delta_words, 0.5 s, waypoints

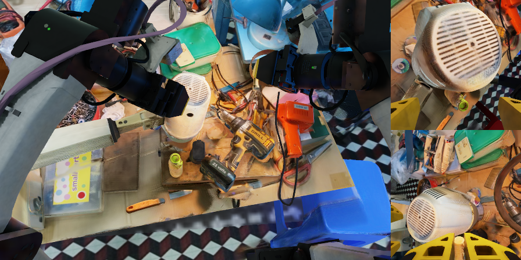R 143 436 314, -62 65 43, 77 62 17, 8. L -41 465 267, 48 86 17, 79 -34 -51, 69. Camera 734, 4 92 40, 100 -4 0

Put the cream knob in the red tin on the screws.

R left 112 up 31 near 28 tipnear 17 ccw 15 tipleft 20 close 8 L right 11 up 42 near 33 tipnear 19 ccw 19 tipright 32 close 27
